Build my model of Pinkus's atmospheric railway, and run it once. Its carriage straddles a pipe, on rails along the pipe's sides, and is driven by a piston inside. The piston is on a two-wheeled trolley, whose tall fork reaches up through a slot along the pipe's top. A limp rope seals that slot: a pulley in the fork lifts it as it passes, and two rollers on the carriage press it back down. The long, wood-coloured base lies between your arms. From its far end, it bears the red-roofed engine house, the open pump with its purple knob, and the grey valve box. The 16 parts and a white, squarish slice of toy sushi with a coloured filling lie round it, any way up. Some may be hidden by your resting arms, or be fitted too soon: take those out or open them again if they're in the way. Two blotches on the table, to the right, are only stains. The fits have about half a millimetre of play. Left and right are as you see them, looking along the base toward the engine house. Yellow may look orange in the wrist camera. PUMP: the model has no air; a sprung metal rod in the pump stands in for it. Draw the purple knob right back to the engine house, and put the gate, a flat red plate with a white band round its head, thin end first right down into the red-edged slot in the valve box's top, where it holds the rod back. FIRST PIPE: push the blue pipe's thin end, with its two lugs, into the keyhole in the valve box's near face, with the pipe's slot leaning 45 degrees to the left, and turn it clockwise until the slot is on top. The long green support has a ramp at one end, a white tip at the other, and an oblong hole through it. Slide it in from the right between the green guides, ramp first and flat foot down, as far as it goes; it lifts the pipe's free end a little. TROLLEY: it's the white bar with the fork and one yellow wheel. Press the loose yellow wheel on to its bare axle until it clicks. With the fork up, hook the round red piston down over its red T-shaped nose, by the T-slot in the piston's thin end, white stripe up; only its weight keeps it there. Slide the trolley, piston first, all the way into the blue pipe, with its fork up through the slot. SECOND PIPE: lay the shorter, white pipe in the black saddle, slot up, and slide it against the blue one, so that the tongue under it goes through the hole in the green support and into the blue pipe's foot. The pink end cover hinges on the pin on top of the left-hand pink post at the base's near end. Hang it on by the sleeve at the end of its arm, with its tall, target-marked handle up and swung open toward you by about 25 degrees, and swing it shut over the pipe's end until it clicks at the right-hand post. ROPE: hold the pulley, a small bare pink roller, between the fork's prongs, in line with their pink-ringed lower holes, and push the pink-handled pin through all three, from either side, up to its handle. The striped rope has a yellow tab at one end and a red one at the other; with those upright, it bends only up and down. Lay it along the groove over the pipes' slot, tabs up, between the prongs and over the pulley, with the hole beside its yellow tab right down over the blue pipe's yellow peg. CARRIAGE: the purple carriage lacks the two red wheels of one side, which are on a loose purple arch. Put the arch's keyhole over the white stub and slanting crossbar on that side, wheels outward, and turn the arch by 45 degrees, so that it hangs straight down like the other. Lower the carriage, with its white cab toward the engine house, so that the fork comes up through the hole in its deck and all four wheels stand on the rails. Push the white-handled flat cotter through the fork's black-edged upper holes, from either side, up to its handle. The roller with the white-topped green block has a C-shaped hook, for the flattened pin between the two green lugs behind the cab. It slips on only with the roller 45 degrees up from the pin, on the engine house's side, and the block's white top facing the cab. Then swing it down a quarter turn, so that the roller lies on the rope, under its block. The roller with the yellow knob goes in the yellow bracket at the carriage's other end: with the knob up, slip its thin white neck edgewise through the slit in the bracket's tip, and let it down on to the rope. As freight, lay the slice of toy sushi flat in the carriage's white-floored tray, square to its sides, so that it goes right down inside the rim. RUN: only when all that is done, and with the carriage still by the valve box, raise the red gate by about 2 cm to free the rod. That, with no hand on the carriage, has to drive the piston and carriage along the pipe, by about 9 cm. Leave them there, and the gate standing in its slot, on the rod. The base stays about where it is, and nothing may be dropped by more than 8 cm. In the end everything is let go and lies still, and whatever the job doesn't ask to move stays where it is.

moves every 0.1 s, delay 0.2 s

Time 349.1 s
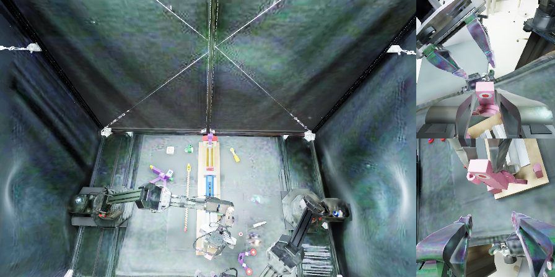C563 R502772235468564570584553490048 L504767249463551423590500457024

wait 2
L500504500499500498490
L500507501498500496490
L500509502497499495490
L499507502498499497490
